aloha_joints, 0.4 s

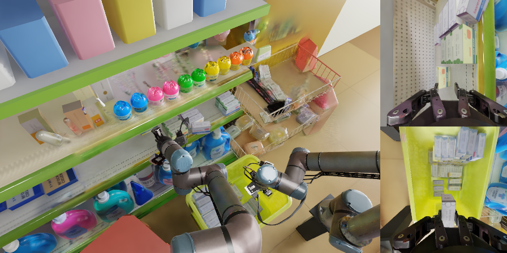R joints 118 -90 132 -131 -105 120, 308 -85 418, 10 -26 -96, 99 0 10, 35. L joints 68 -73 111 -185 -73 -100, 729 259 630, 86 -1 -52, -52 1 -86, 46. Camera 111 465 1584, 49 -32 -81, -54 -84 0
[1.192, -1.278, 1.938, -3.227, -1.271, -1.749, 0.53, 2.060, -1.564, 2.312, -2.291, -1.839, 2.089, 0.39]

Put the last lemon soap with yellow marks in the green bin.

[1.244, -1.066, 1.708, -3.217, -1.315, -1.718, 0.53, 2.053, -1.442, 2.367, -2.395, -1.791, 2.078, 0.00]
